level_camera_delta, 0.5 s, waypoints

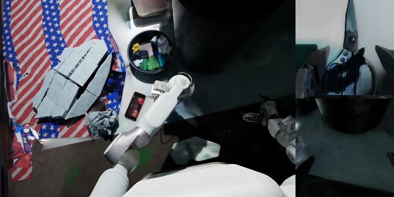R 315 946 189, -33 61 72, 90 -1 43, 101. L -82 1127 256, -33 94 6, 19 0 98, 66. Camera 1157, -13 97 22, 99 14 0

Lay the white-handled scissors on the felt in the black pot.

L501527499500500500501
